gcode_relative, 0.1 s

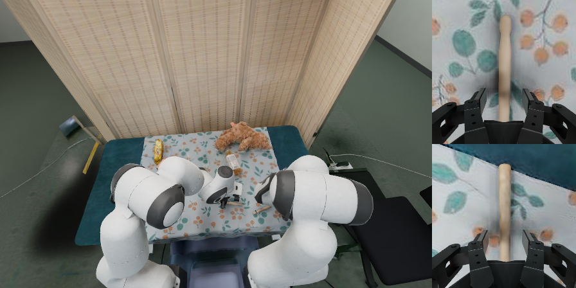R 326 -359 26, 0 0 -100, -95 -32 0, 48. L 358 -76 23, 0 0 -100, -98 22 0, 49. Camera -77 -27 1094, 62 -2 -78, -6 -100 -2

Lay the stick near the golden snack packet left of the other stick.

T1 G91 G1 X0.0 Y0.0 Z0.0 A0.0 B0.0 C0.0 S7.6
T2 G91 G1 X0.0 Y0.0 Z0.0 A0.0 B0.0 C0.0 S9.1
